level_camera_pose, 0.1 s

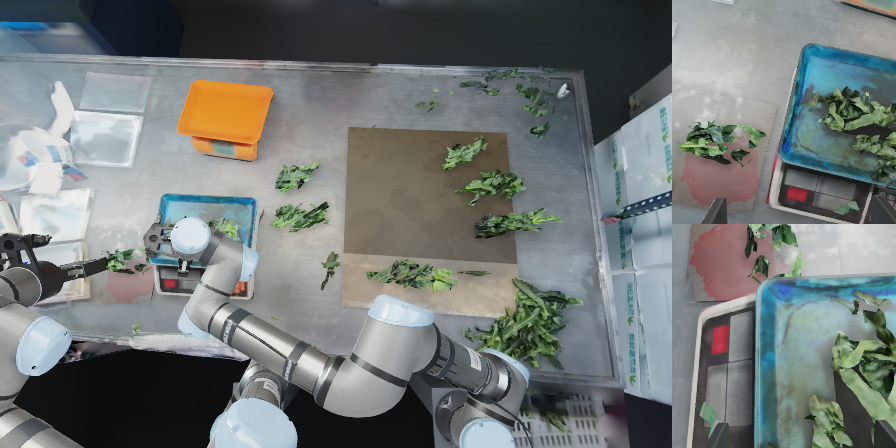R -484 952 171, -46 89 4, 9 0 100, 87. L -615 752 107, -6 93 37, 99 0 16, 87. Camera 1137, -5 97 25, 100 5 0
R379738293454589504509500600087 L346688277494593537599500516087

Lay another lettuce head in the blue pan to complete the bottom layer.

R379735293453588504509500600088
